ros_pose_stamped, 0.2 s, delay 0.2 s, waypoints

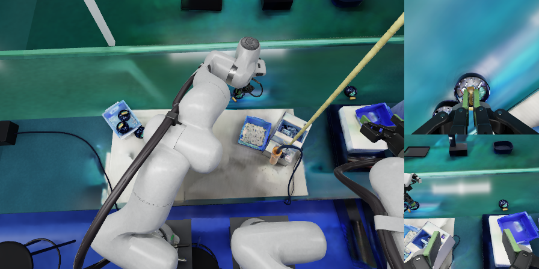R 351 -542 380, 83 1 -56, 1 -100 -1, 91. L 651 -184 30, 0 -1 -100, -67 -75 0, 9. Camera 63 -5 1114, 33 0 -95, -3 -100 -2
right_pose: {position: {x: 0.3508, y: -0.5424, z: 0.3803}, orientation: {x: -0.882, y: 0.001, z: -0.471, w: 0.007}}
right_gripper: {position: 0.0906}
left_pose: {position: {x: 0.6509, y: -0.1837, z: 0.0299}, orientation: {x: 0.934, y: -0.357, z: 0.001, w: 0.003}}
left_gripper: {position: 0.0092}

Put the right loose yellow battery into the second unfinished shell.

right_gripper: {position: 0.0907}
left_pose: {position: {x: 0.6519, y: -0.1837, z: 0.0203}, orientation: {x: 0.934, y: -0.358, z: 0.006, w: 0.003}}
left_gripper: {position: 0.0000}
